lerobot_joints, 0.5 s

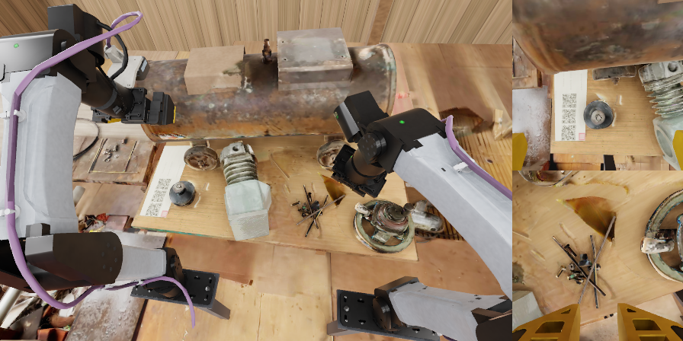R joints 28 74 68 -69 5 55, 237 -143 178, 28 4 -96, -45 -88 -17, 20. L joints 14 77 99 -83 6 10, 275 300 312, 49 1 -87, 4 -100 1, 93. Camera -90 -20 694, 54 14 -83, 14 -99 -7
{"right_j1.pos": 27.8, "right_j2.pos": 73.7, "right_j3.pos": 68.1, "right_j4.pos": -68.7, "right_j5.pos": 5.4, "right_j6.pos": 55.1, "right_grip.pos": 22, "left_j1.pos": 13.7, "left_j2.pos": 76.7, "left_j3.pos": 98.7, "left_j4.pos": -83.2, "left_j5.pos": 5.9, "left_j6.pos": 10.1, "left_grip.pos": 100}

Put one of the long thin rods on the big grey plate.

{"right_j1.pos": 44.1, "right_j2.pos": 82.7, "right_j3.pos": 63.2, "right_j4.pos": -60.6, "right_j5.pos": 13.0, "right_j6.pos": 89.9, "right_grip.pos": 20, "left_j1.pos": 13.7, "left_j2.pos": 76.7, "left_j3.pos": 98.7, "left_j4.pos": -83.2, "left_j5.pos": 5.9, "left_j6.pos": 10.1, "left_grip.pos": 100}
